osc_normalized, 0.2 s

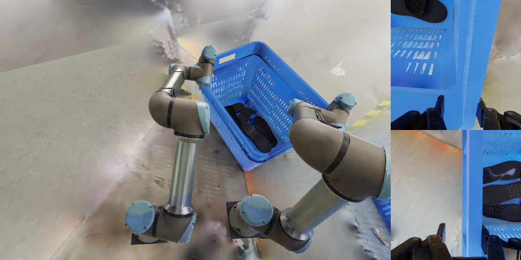R 376 -615 468, 4 2 -100, 91 41 5, 49. L 866 -66 477, 46 12 -88, -41 91 -9, 45. Camera -154 12 1458, 52 -2 -85, -5 -100 -1

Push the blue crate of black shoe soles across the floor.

[-0.050, -0.004, 0.001, 0.004, -0.001, -0.040, -0.09, 0.026, -0.085, -0.003, 0.007, -0.022, -0.037, -0.03]
